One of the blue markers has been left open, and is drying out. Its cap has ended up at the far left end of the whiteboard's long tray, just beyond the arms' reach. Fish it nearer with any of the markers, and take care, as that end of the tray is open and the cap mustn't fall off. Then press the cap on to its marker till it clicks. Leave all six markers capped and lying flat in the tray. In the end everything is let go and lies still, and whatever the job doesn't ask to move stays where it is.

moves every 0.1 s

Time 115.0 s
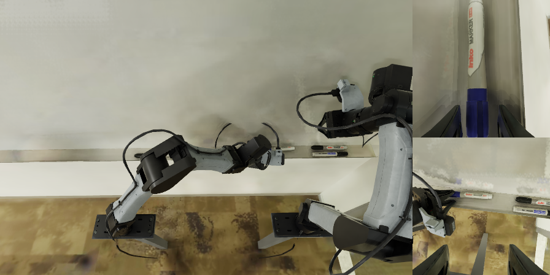C560 R578643337487589543599508512049 L550708351561563548502559420030

L502473477498502497500
L501473481499501497500
L499477485
L498481486
L499482485
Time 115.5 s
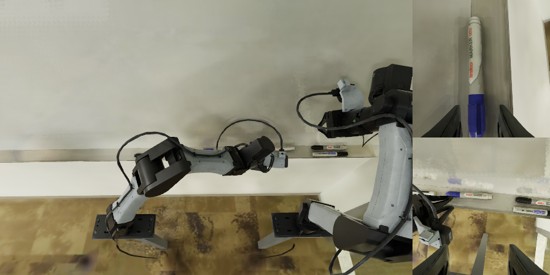C560 R578643337487589544599508512049 L551703347562563547502559419030

L499481485
L500480485499500497500
L500479486499500497500
L500481488499500497500
L500484490499500497500
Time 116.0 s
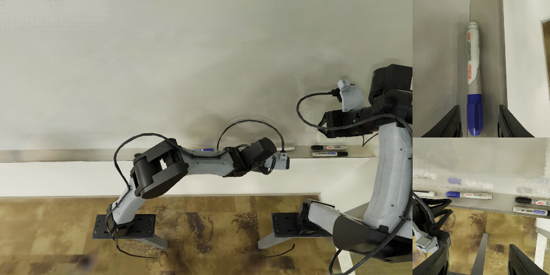C560 R578643337487589543599508512049 L551701345561563547502559419031

L500485491499500497500
L500485492499500497500
L501485492499500497500
L501484492499500496500
L501484492499500496500
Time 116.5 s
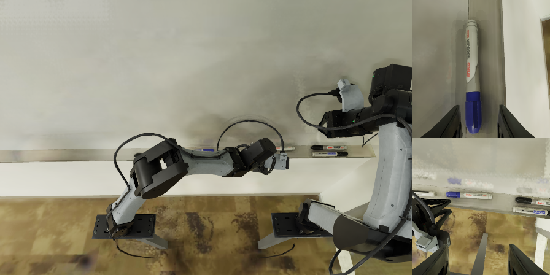C560 R578643337487589543599508512049 L550701345561564547502559419031

L502484492500500496500
L502484492500501496500
L502484492500501496500
L502484492500501496500
L502484492500501496500
L502484491500501496500
L502486492499501496500
L501492494
L500498497
